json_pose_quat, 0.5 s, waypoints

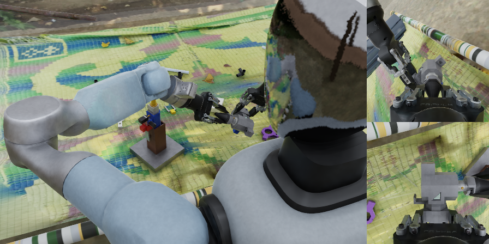R 529 -193 139, 32 39 -86, 24 85 47, 43. L 497 -122 172, -2 -77 -64, -61 52 -60, 31. Camera -243 272 883, 71 -24 -66, -32 -95 0
{"right": {"position": [0.529, -0.193, 0.139], "rotation": [0.132, 0.157, 0.952, 0.227], "gripper": 0.043}, "left": {"position": [0.497, -0.122, 0.172], "rotation": [0.145, 0.287, -0.858, 0.399], "gripper": 0.031}}

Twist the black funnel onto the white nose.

{"right": {"position": [0.530, -0.193, 0.139], "rotation": [0.132, 0.158, 0.952, 0.227], "gripper": 0.000}, "left": {"position": [0.495, -0.129, 0.168], "rotation": [0.145, 0.287, -0.859, 0.400], "gripper": 0.000}}
